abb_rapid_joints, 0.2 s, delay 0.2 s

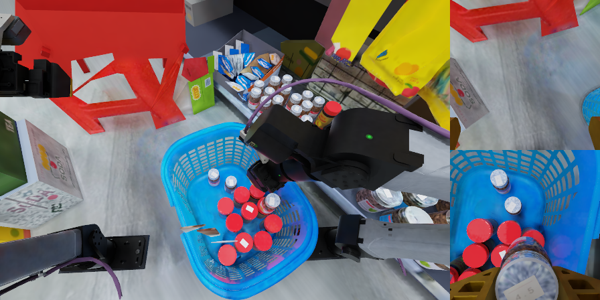R joints 61 70 61 -61 11 21, 156 -96 293, 34 20 -92, 60 -80 5, 34. L joints 12 77 98 -83 6 11, 277 351 435, 47 0 -88, -2 -100 -1, 93. Camera -13 8 694, 49 -4 -87, -4 -100 2
T_ROB_R: MoveAbsJ [60.6,70.4,61.2,-60.8,11.3,21.4], vmax, fine, tool0;
T_ROB_R: g_MoveTo 34.2;
T_ROB_L: MoveAbsJ [11.6,77.1,98.0,-83.1,5.5,11.3], vmax, fine, tool0;
T_ROB_L: g_MoveTo 93.0;

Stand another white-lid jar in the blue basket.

T_ROB_R: MoveAbsJ [64.1,67.0,45.4,-41.9,3.6,7.9], vmax, fine, tool0;
T_ROB_R: g_MoveTo 0.0;
